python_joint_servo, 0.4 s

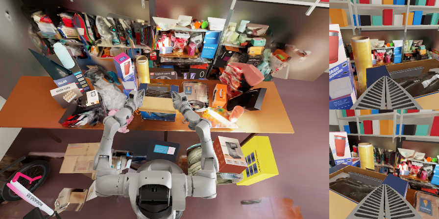R joints -51 -20 -4 -134 55 -76 -26, 657 -92 389, 88 34 -34, 36 -93 0, 0. L joints 51 24 4 -131 -57 71 26, 672 129 383, 89 -29 -34, -31 -95 1, 0. Camera -113 -27 1400, 53 0 -85, 2 -100 2
right.servo_j([-0.883, -0.346, -0.067, -2.338, 0.956, -1.327, -0.446])
right.gripper.move(0.000)
left.servo_j([0.887, 0.427, 0.062, -2.289, -0.991, 1.245, 0.448])
left.gripper.move(0.000)

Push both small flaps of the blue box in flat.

right.servo_j([-0.924, -0.426, -0.107, -2.322, 0.973, -1.221, -0.453])
left.servo_j([0.914, 0.480, 0.090, -2.278, -1.010, 1.176, 0.457])
